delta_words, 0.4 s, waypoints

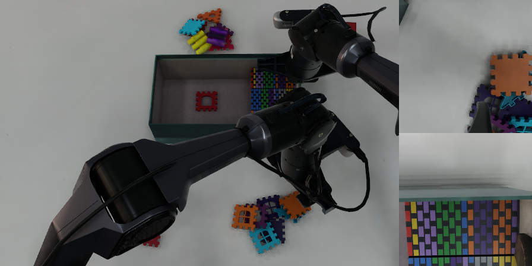R 130 779 456, 1 97 23, 100 0 -4, 2. L 106 765 230, 5 99 -10, 49 -12 -86, 61. Camera 856, -8 91 40, 100 8 0

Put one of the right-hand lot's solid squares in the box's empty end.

R close 2 L right 11 down 78 near 10 tipnear 4 tipleft 5 open 1
